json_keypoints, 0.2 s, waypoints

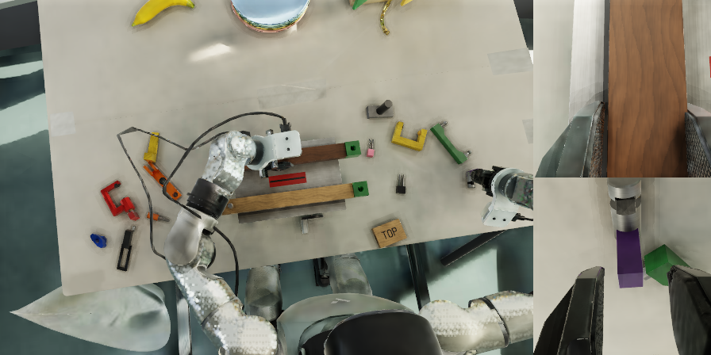R 258 -381 55, 33 -7 -94, 23 97 1, 27. L 333 37 78, 2 -65 -76, -100 -2 0, 30. Camera 176 101 833, 16 -2 -99, -10 -99 0
{"right": {"points": [218.3, -372.4, 168.5, 252.3, -403.9, 55.3, 263.2, -357.8, 55.7]}, "left": {"points": [331.2, 114.8, 169.9, 308.2, 36.6, 78.4, 358.3, 37.8, 78.5]}}

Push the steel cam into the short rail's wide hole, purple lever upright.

{"right": {"points": [220.3, -375.4, 158.4, 255.2, -408.3, 45.7, 266.0, -361.0, 45.7]}, "left": {"points": [330.3, 114.1, 170.5, 322.8, 36.8, 78.5, 343.2, 37.6, 78.5]}}
